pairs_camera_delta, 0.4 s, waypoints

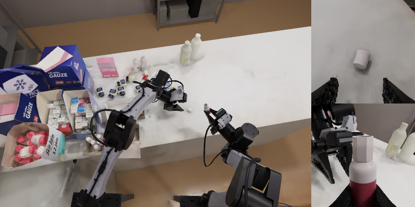R 231 35 794, -55 -68 47, 78 -62 2, 21. L 136 11 924, 80 40 45, -18 88 -44, 49. Camera 878, 0 -44 -90

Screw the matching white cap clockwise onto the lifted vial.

R: rotation rx=+0.0 ry=+0.4 rz=+0.0 grip=-10 | L: position x=+29 y=+9 z=+17 rotation rx=+0.2 ry=-0.1 rz=-0.4 grip=+1
